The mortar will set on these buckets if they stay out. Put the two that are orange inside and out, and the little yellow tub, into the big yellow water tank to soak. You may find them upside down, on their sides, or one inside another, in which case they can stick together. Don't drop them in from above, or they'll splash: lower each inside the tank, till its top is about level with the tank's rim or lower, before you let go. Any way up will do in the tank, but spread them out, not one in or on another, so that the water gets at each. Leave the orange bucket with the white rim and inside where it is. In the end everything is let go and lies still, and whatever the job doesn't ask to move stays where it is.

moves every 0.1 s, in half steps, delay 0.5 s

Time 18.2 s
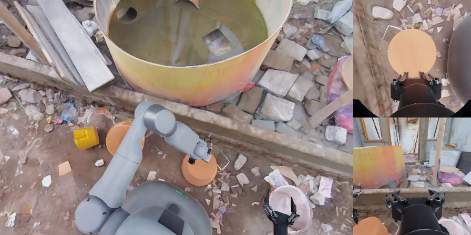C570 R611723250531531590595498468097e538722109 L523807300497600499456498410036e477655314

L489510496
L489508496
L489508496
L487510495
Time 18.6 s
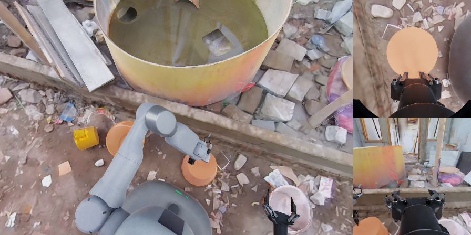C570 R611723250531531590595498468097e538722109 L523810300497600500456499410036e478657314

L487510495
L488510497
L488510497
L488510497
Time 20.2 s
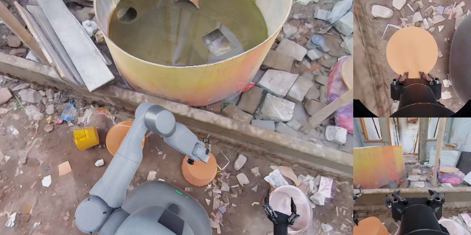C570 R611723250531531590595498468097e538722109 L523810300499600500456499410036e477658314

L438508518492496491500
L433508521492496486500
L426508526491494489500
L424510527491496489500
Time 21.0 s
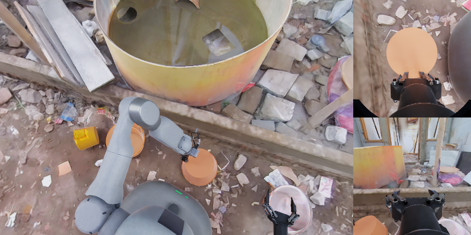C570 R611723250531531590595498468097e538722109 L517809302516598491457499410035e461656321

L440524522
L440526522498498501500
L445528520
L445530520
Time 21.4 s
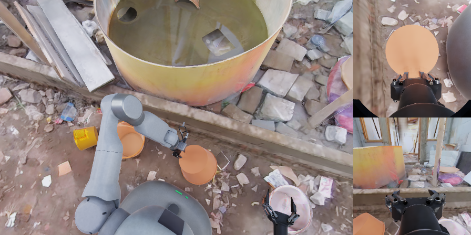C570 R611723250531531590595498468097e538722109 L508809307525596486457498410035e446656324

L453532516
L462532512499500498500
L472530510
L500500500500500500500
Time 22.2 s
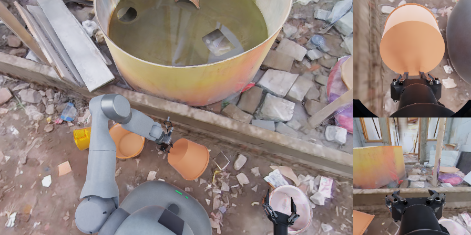C570 R611723250531531590595498468097e538722109 L490816316527595485458497409035e435660325

hold
L503500497
L503500497
L497504499
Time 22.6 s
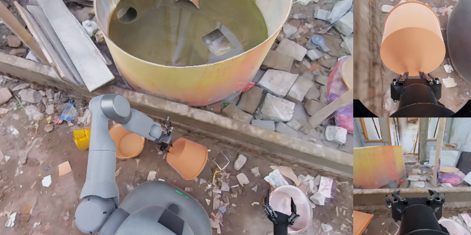C570 R611723250531531590595498468097e538722109 L489817317526595485459498409035e435660325

L494510501
L487516506
L484520507
L478522510
L476520510
L470514515
L463510521502500504500
L456506524502500505500
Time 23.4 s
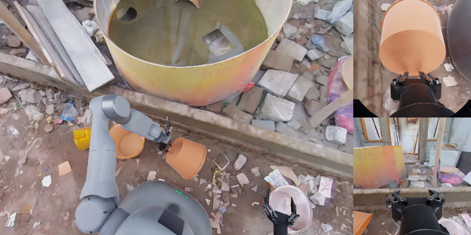C570 R611723250531531590595498468097e538722109 L487819318526595485458498409035e435662325

L458502523502502505500
L460498524502502505500
L465496524504500505500e477494497
L460492524e471490498
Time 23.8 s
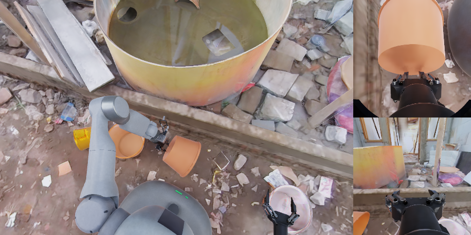C570 R611723250531531590595498468097e538722109 L482822320526595485458497409035e433664325

L461486521502500504500
L470458517
L474434516
L481416512
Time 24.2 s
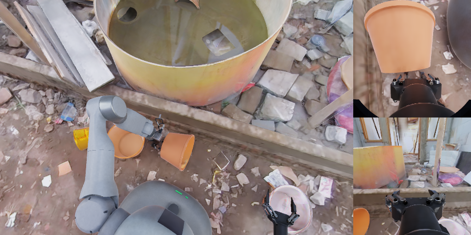C570 R611723250531531590595498468097e538722109 L473823324522597486457497410035e431663325

L484408507
L500404500e443430470
L508404492e444434468
L519402488
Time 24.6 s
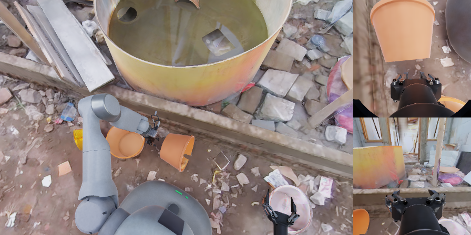C570 R611723250531531590595498468097e538722109 L466817328520597488457497410035e425658323

L519402488
L515422489
L511442491
L504472494
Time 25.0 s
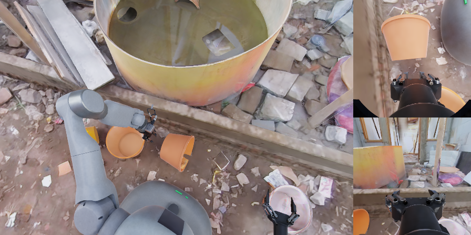C570 R611723250531531590595498468097e538722109 L464799330520597488457497410035e415643319

L502490499e489500496
Le491504500
hold
hold
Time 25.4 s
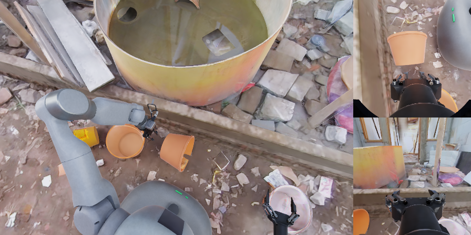C570 R611723250531531590595498468097e538722109 L467781328520597488457498410035e409632312

hold
L519496489498504505520
L539494479496508511520
L557490471493514514514
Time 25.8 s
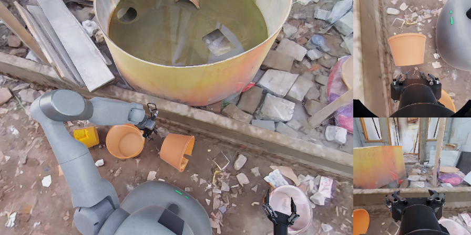C570 R611723250531531590595498468097e538722109 L467779328520597488457497410035e408630311

L561492469489516516500
L559492474492514512500
L557492475492512512500e571506513
L559492470491514515500
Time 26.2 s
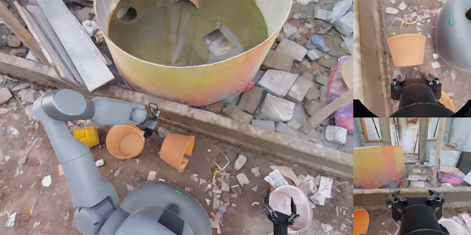C570 R611723250531531590595498468097e538722109 L470778326517598486456495410046e411630312

L567490473491514515500
L564494472491514515500
L564498472494514516500
L564500467492514517500
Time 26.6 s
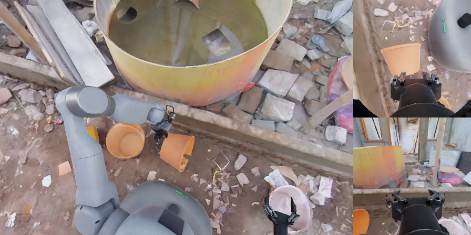C570 R611723250531531590595498468097e538722109 L481776320506597478448484416055e428629315

L540500482495510509500e550522500
L532520484501508513500e551534502
L532534468501508522500
L542536457498512520500
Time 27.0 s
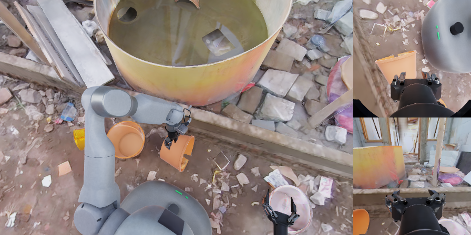C570 R611723250531531590595498468097e538722109 L493775313492596472443472423055e445631316

L535542465500510520500
L530550465503508523500e579570485
L526546465503508521500e564572487
L528540468503508516500
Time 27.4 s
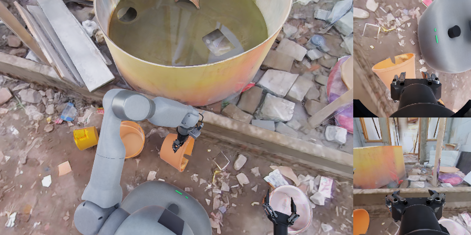C570 R611723250531531590595498468097e538722109 L501776307479593470441464428055e460636315

L525536478504506514500
L521532478502506514500e542556482
L512526488503504512500e519560494
L515520485501502506500
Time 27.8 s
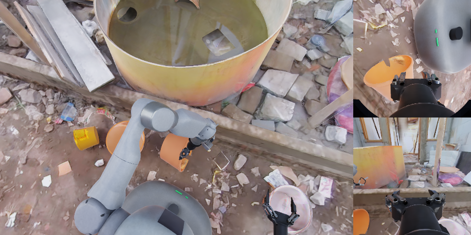C570 R611723250531531590595498468097e538722109 L507785299462588473442454432055e478647312

L513516485500502504500
L510514489500502504500
L510514487500502504500
L510512489500502504500
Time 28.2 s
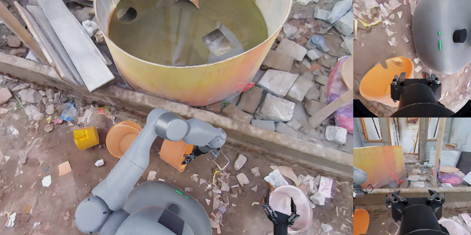C570 R611723250531531590595498468097e538722109 L511791294451584477445449434055e488659308

L510512487500502504500
L509512490500500504500
L507510490
L505506496
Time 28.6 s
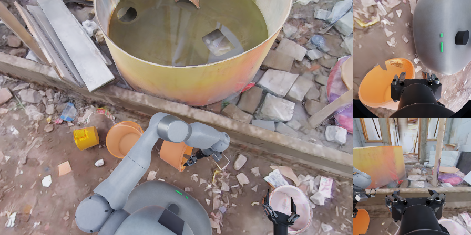C570 R611723250531531590595498468097e538722109 L513794292447582478445447435055e489667308

hold
hold
hold
L492510497
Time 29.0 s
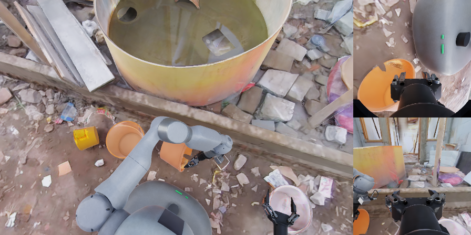C570 R611723250531531590595498468097e538722109 L514796290444580479447445435055e489674308

L483518496
L467534495
L455544496e492510506
L449548494e493510503
L449546498
L456540495
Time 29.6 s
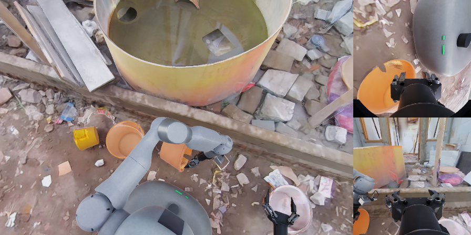C570 R611723250531531590595498468097e538722109 L514798289444580478447446435055e488675308

L461534495
L472524497
L480518498e504498498
L489508500500498500460e507494497
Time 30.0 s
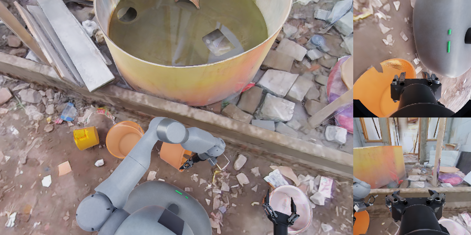C570 R611723250531531590595498468097e538722109 L506806289444580479447446435055e486678309

L495502504503500501460
L500498504502500499460
L499500503500500500474
L498500501500500500483
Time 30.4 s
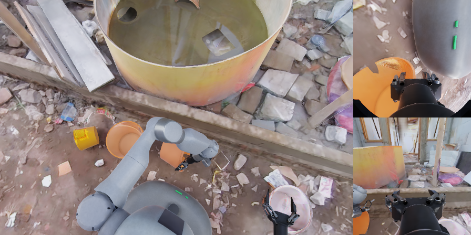C570 R611723250531531590595498468097e538722109 L499812288444580478447445435055e484681310

L497500499500500500484
L497502499500500500484
L497484499
L497466499
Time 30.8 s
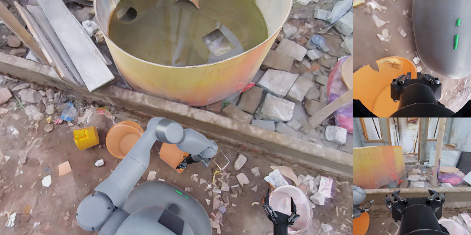C570 R611723250531531590595498468097e538722109 L499813288444580478447446435017e484680310

L497436499
L497420499498500501486
L501428502500500500487
L500446500500500500489e500446500
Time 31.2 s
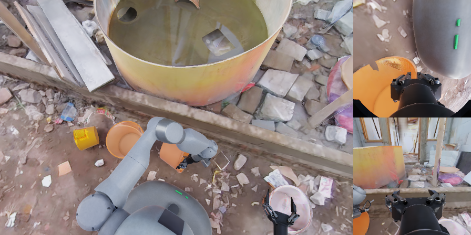C570 R611723250531531590595498468097e538722109 L499812288444580479447446435016e484679310

L497472497500500500489e503468497
L498492505502502499489
L496500502
hold
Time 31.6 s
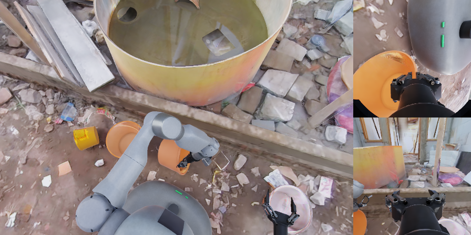C570 R611723250531531590595498468097e538722109 L499801288444580478447446435011e483671312

hold
hold
hold
hold
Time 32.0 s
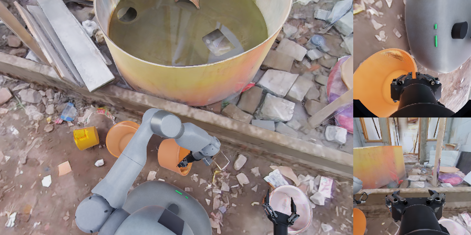C570 R611723250531531590595498468097e538722109 L499796287445580478447446435011e482664312

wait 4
L501478508500498496490
L504458514500496491490
L508424523501492482490
L509402525501490478490
L508392527502490475490e418388507
L509396525502492475490e425388494
L504392529503492477490
L505390531502490475490
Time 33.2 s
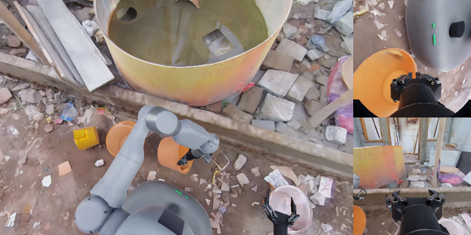C570 R611723250531531590595498468097e538722109 L499790290449583478446449433011e477658314

L508386529501490473490
L510384528501490473490e411410461
L510386528503490472490e419412450
L508386538506490473490
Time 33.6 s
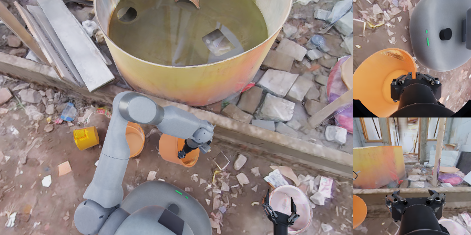C570 R611723250531531590595498468097e538722109 L501766298468592476443461427011e457635315

L508392534504490474490
L510396528502492475490
L511392530502492475490e427464453
L511388535503490472490e431464447
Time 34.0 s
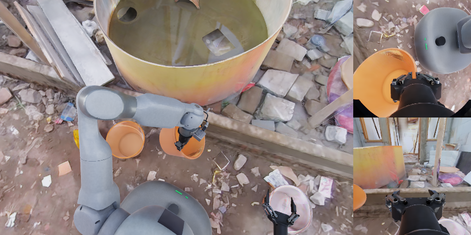C570 R611723250531531590595498468097e538722109 L502745303485596476443471423011e439621311

L511384541506488473490
L510384542503488472490
L512382538503490472490
L513380540503490472490
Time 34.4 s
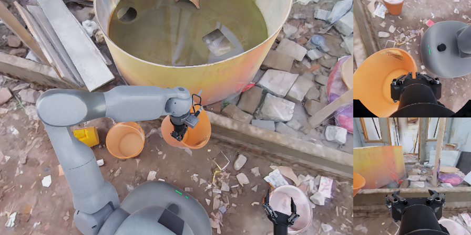C570 R611723250531531590595498468097e538722109 L504723309504597478445483418011e421612303

L512384538503490472490e458492464
L512388538505490472490e464492463
L509388540506488473490
L511382539503488472490
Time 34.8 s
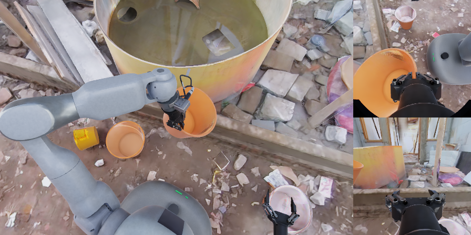C570 R611723250531531590595498468097e538722109 L505698317526595481450496413011e406608293

L511378541503488472490
L513374540505490472490
L511378541505490472490
L510380544505488472490e490492482
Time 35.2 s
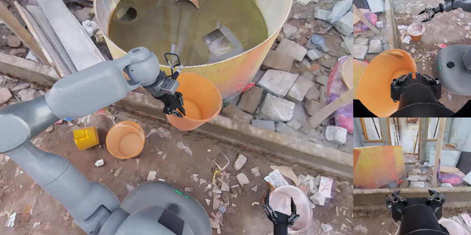C570 R611723250531531590595498468097e538722109 L507678323542590485456506410010e398608287

L514408557507488477490e501490488
L516434572510486483490
L518470575507486486490
L518488575507488490490
